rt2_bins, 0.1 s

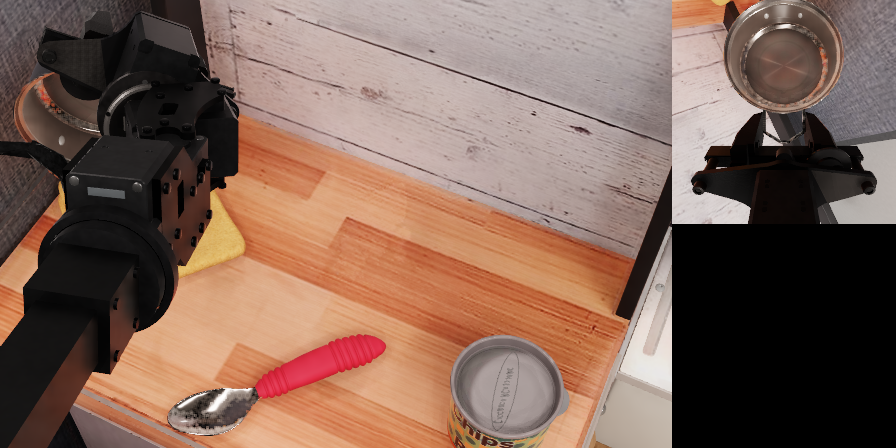R 309 151 206, 69 57 -45, -38 81 44, 37. Camera -8 -122 620, 52 25 -82, 43 -90 0

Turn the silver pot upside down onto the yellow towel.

0 128 129 128 129 117 130 255
